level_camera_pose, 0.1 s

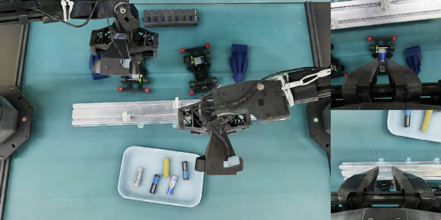R 100 680 152, 1 100 1, -100 1 -2, 26. L -92 675 310, -1 98 -18, -100 -1 5, 12. Camera 792, 0 96 27, 100 0 0
R525670288501600501400501498026 L477669328499598482400499505012

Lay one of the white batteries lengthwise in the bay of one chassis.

R516672270499600501400499495026 L476678337499598480400500504000
